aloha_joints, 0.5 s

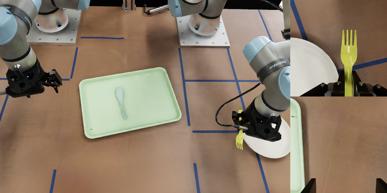R joints 84 -87 121 -126 -89 -19, 460 -288 130, 0 0 -100, 22 -98 0, 87. L joints -74 -111 -108 -51 90 33, 570 408 76, 0 0 -100, -28 -96 0, 13. Camera 857 17 801, -50 6 -87, 2 100 5
[-1.286, -1.940, -1.887, -0.886, 1.577, 0.573, 0.15, 1.464, -1.522, 2.119, -2.194, -1.553, -0.328, 0.99]

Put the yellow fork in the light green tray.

[-1.624, -1.908, -1.939, -0.869, 1.576, -0.004, 0.00, 1.464, -1.522, 2.119, -2.194, -1.553, -0.328, 1.00]
